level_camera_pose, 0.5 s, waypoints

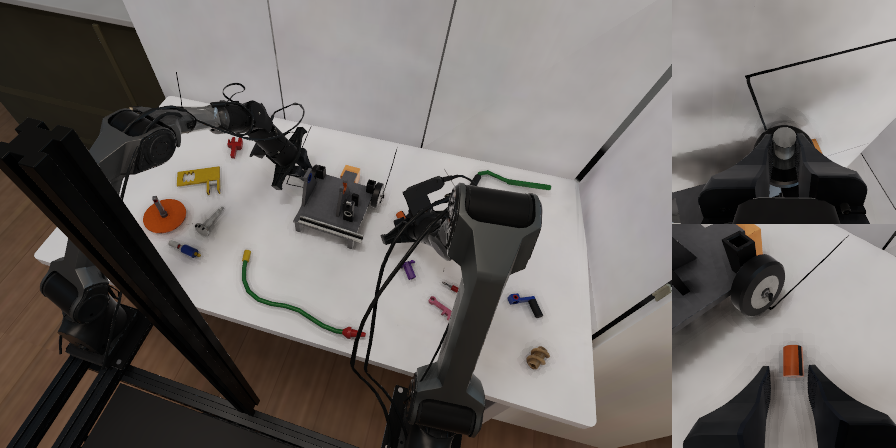R 160 773 550, -21 71 67, 92 -8 38, 34. L -74 761 687, 52 85 7, 34 -28 90, 20. Camera 799, 0 82 57, 100 0 0
R540693388479571567592492538034 L482690422552585507534472590020

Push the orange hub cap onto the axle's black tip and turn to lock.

R540696391482570569592488537035 L482690422552585507534472590000
